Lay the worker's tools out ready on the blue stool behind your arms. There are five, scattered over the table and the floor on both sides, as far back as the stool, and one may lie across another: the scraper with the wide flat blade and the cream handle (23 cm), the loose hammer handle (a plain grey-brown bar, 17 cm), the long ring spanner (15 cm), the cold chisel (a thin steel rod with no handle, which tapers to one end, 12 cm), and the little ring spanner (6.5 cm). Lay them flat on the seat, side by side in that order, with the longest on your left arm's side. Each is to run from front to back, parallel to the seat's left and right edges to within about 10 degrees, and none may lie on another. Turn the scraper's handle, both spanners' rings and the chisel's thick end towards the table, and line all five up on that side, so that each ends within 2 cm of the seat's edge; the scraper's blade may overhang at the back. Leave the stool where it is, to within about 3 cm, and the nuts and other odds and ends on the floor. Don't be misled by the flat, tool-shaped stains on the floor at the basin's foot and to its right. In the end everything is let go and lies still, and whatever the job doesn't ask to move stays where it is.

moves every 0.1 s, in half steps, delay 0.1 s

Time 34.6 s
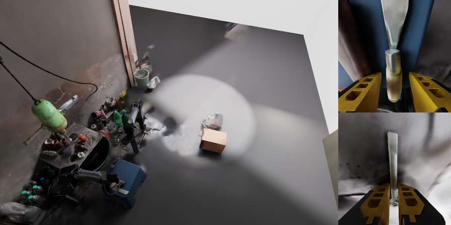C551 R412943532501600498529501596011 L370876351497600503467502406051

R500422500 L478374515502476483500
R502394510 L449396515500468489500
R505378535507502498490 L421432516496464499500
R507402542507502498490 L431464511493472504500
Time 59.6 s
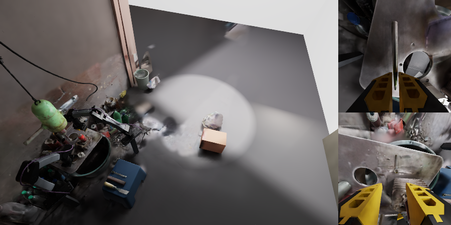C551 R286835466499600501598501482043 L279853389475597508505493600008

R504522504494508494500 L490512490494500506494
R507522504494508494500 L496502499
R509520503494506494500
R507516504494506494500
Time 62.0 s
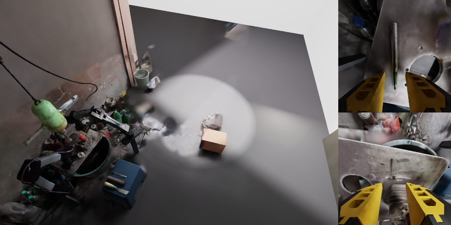C551 R289846467504600498598495482043 L278855387473596506505495600036

R487558507499488507500 L503454520521500495500
R485542505500492508500 L505426524527506495500
R486534503500494506500 L505404524528510494500
R490526502 L502416516520512494500
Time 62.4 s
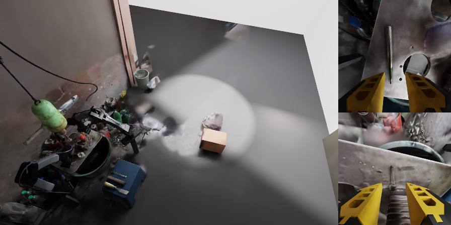C551 R289852468501600499599498485043 L278847391474595517505483598036

R493528502 L499438501508528494500
R499534501 L497460486497542494500
R503534503 L497472483493552493500
R504528501 L501474487491558492500
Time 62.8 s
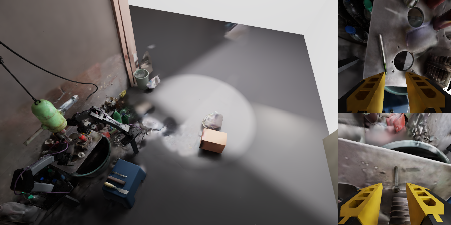C551 R287854468500600499599500485043 L277839392477595524519481596036

R504522501 L504478490493562490500
R503518503 L507478493496566490500
R504518501 L510476496497566492500
R504518501 L511476497498568490500
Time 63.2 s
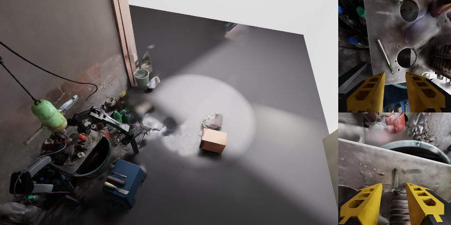C551 R287854468500600499599500485043 L275838390484596523541485590036

R504516501 L511476500498568490500
R504512501 L508476500498566490500
R504512501500498497460 L510476501500568492500
R504512501500498497460 L510478501500568492500
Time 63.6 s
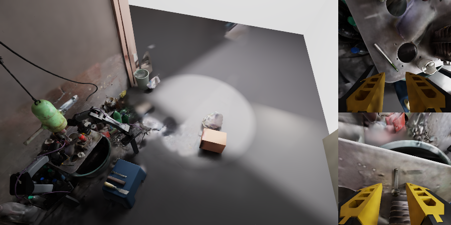C551 R287855468500600499599500486022 L274836390493597522567489573036

R504512501500500497478 L510480498500568492500
R504512501500500497486 L510482498497566492500
R504512501500500497486 L510486498497566492500
R503510500500500497486 L510490498496566493500
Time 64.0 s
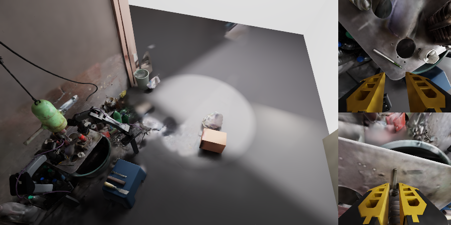C551 R287855468500600498599500486014 L273834389498598520586491551036

R504482501 L510492496496566493505
R503452500 L510490496496566493505
R516426501499488499490 L508490497497564492500
R528400502499478499490 L507490496497562492500
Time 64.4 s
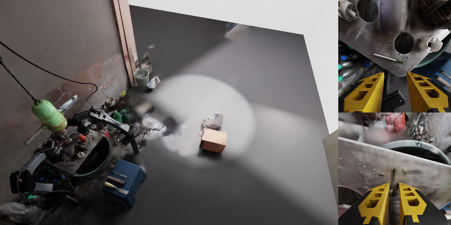C551 R288855468502600498599498488014 L272833389502599516597494524040

R528398502499478501490 L510492496500548492500
R534392502500468508490 L510492496500548492500
R538388501500458514490 L510490496498552490500
R548394499499448516490 L507490498497558492500
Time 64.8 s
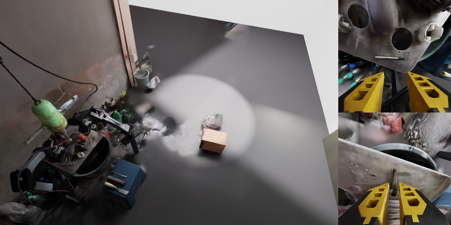C551 R294852469507600498600493502014 L271833388504599512600496501040

R548404499499444516490 L507490496498560493500
R544420498498442517490 L508490494498562493500
R538430498498442517490 L507490493498562493500
R532432495496442521490 L506490494497562494500
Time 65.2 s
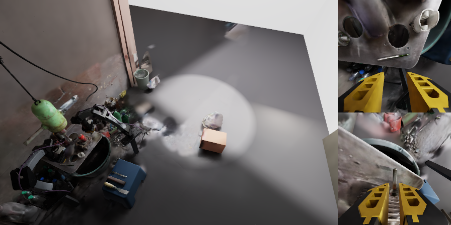C551 R305848469510599497595491529014 L271832388505600508596497473040

R527432495498440523490 L506492494497562494500
R525432491498440526490 L504492493497562494500
R522434491498440526490 L503492491496562496500
R522438488498440523490 L500492492497562497500
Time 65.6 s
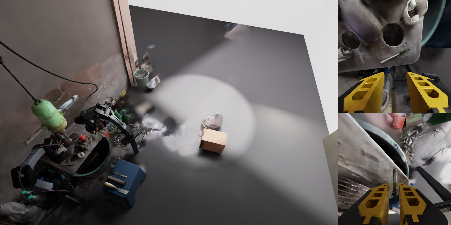C551 R313847468510599496585493552014 L270831388506600505586498449040

R519440485498440523490 L500492492497560497500
R521444481498440523490 L500494492499560499500
R521446478498440523490 L500494492497562500500
R521446475498440523490 L500496492497562500500
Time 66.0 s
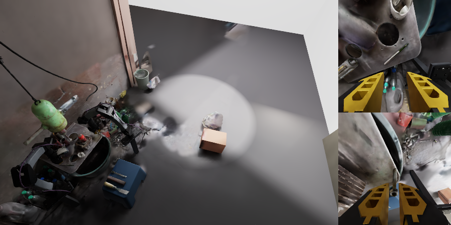C551 R320846467511599496568495573014 L269830388505600503569499427040

R516448471498438523490 L500496494497562500500
R515450467498438523490 L500496494497562500500
R516454466498438523490 L501496493499562499500
R515456464496438521490 L503498494499562499500
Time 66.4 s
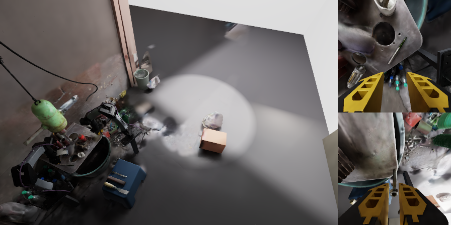C551 R327846464511599496542499591014 L267830389501600501543501410040

R515456464498438520490 L504500496499564499500
R512458464496440521490 L504506496499564499500
R511460466496442521490 L506512497499560499500
R502458472498456520490 L506514497500546497500
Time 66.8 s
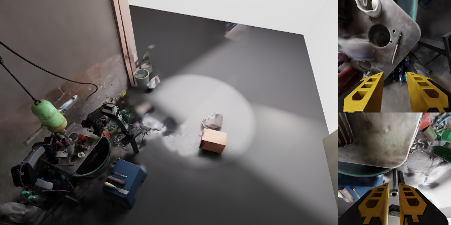C551 R333847460512599497517501598014 L267830389499600501519501402040

R494458478499466521490 L508522497500534497500
R488458480499476521490 L508530497501524496500
R490458485499480521490 L508532497500518494500
R490458485499482521490 L508532500500516494500
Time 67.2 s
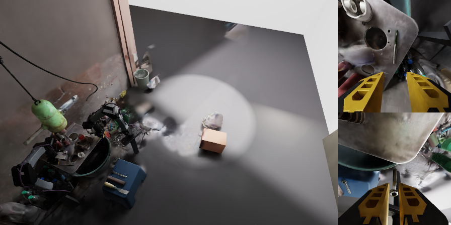C551 R335847458512599497501502600014 L267831388499600500503501400040

R488458483499482518490 L509530503501512496500
R488460483499484518490 L508532500501512496500
R487460485499484518490 L510530498501512496500
R487460488499488518490 L510524498501508493500
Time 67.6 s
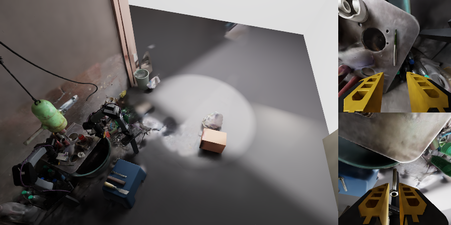C551 R336847456512599498494503600014 L266835388498600501498501400040

R486458489499492518490 L510518498501506493500
R484456490500494520490 L510514498501504493500
R484456490500496520490 L510514496500504494500
R486462492500498517490 L510512496500504494500
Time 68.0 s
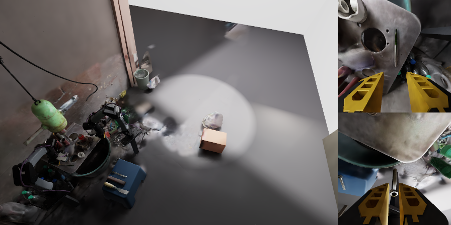C551 R336845456509600498490503599014 L266835389498600501497501400040

R490474496500498511490 L510512493498504493500
R493486499 L508510497500502494500
R496492502 L507506498
R497494500 L507504501
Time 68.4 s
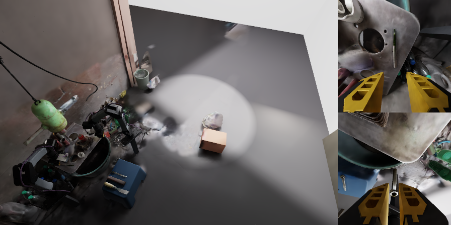C551 R335843455504600497489503599014 L267837388498600501495500400040

R497494500 L507500501
R497494500 L504498501
R497494500
R497496500
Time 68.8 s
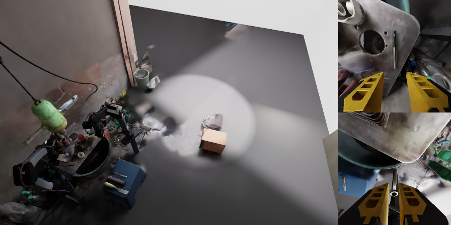C551 R335842455504600497489503599014 L267837388500600501495501400040

R497496500
hold
hold
hold
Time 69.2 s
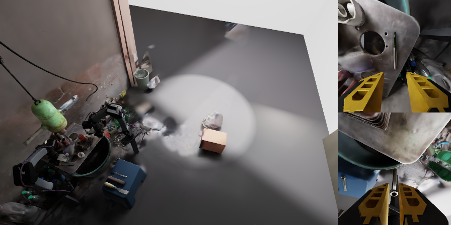C551 R334842455503600497489503599014 L268837388500600501495501400040

hold
R508502494500490500490 L501514499
R514504488500480500490 L503530500500502500500
R524508478500466500490 L503556500
R532514472501456499490 L501572501
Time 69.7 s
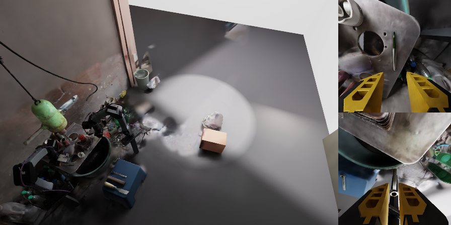C551 R334841453502600497482503598014 L268841387500600500495500400040

R540522472501450496490 L502574507
R540526472501446496490 L500568514504504501500
R538526475501446499490 L498550520507504501500
R533526474503444500490 L499538518507502501500
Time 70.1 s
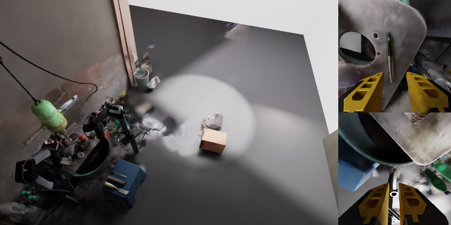C551 R340842448505600498457504590014 L268852386501600498495498400040

R529526472501444501490 L500528514507502501500
R525526474502444504490 L500526511
R525526474502444504490 L502520507
R525526477502444504490 L502514504
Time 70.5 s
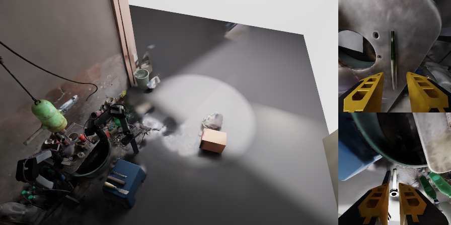C551 R345844443506600499435505576014 L268855388500600501494501400040

R523526475502444504490 L502508504
R523528475502444504490 L501506501
R523528475503444506490 L503506500
R523528475503444506490 L501506499
